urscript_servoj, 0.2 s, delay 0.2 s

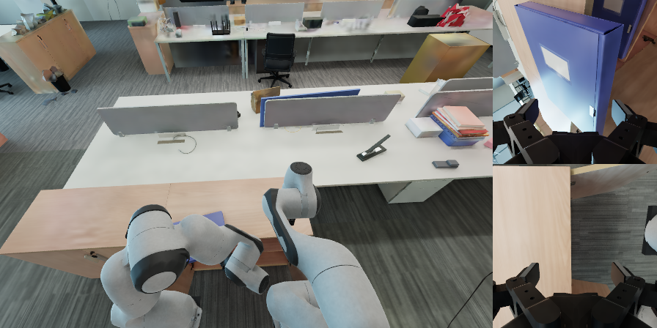R joints 0 -40 0 -154 1 112 44, 323 -247 722, -4 2 -100, -100 0 4, 85. L joints -7 16 -59 -157 64 106 -98, 235 84 505, 53 63 -56, -68 -6 -73, 85. Camera -45 -65 1558, 62 -2 -78, -5 -100 -2
servoj([-0.0015, -0.6986, -0.0028, -2.6914, 0.0190, 1.9551, 0.7710]) # right
rq_move(0) # right
servoj([-0.1175, 0.2731, -1.0271, -2.7356, 1.1098, 1.8419, -1.7055]) # left
rq_move(0) # left

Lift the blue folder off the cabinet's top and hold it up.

servoj([-0.3855, 0.5340, -0.8493, -2.7140, 1.2719, 1.6062, -2.1117]) # left
